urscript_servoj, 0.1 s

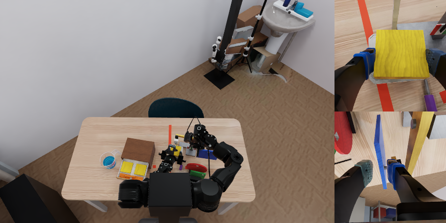R joints 75 43 -79 82 64 38 -85, 321 -179 206, 3 -22 -97, 98 -20 8, 21. L joints -15 -1 42 68 -16 20 14, 340 -32 88, 79 -25 -57, -30 -95 2, 63. Camera -180 -2 1279, 57 1 -82, 1 -100 -1
servoj([1.3070, 0.7457, -1.3869, 1.4321, 1.1099, 0.6709, -1.4765]) # right
rq_move(199) # right
servoj([-0.2557, -0.0191, 0.7402, 1.1819, -0.2813, 0.3531, 0.2461]) # left
rq_move(87) # left

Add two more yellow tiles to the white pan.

rq_move(197) # right
servoj([-0.2997, -0.0301, 0.7814, 1.1465, -0.3275, 0.3640, 0.2249]) # left
rq_move(122) # left
